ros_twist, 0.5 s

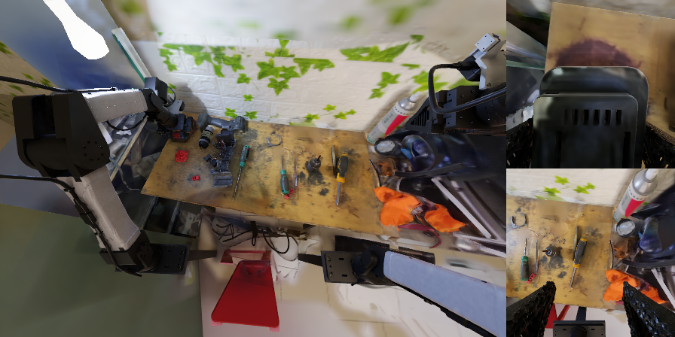R 275 -358 296, 44 0 -90, -3 -100 -1, 71. L 496 335 14, 35 -1 -94, -3 -100 0, 93. Camera 34 -15 561, 45 5 -89, 4 -100 -3

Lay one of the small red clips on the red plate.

right_twist: {linear: {x: 0.000, y: 0.000, z: 0.000}, angular: {x: 0.00, y: 0.00, z: 0.00}}
right_gripper: {position: 0.070}
left_twist: {linear: {x: -0.053, y: -0.022, z: 0.150}, angular: {x: 0.00, y: 0.02, z: 0.09}}
left_gripper: {position: 0.094}
